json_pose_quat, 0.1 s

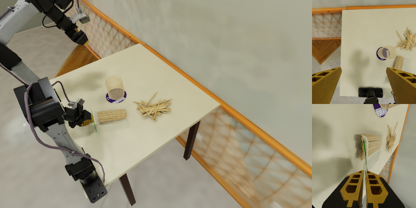R 128 -8 62, 67 -25 -70, 65 -26 71, 1. L 280 278 311, 48 2 -87, 1 -100 -2, 94. Camera 54 -627 800, 39 52 -76, 79 -61 -1
{"right": {"position": [0.128, -0.008, 0.062], "rotation": [0.317, 0.761, 0.521, 0.222], "gripper": 0.001}, "left": {"position": [0.280, 0.278, 0.311], "rotation": [0.009, -0.968, -0.002, -0.250], "gripper": 0.094}}

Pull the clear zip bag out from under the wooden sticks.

{"right": {"position": [0.120, -0.015, 0.044], "rotation": [0.319, 0.766, 0.519, 0.206], "gripper": 0.000}}
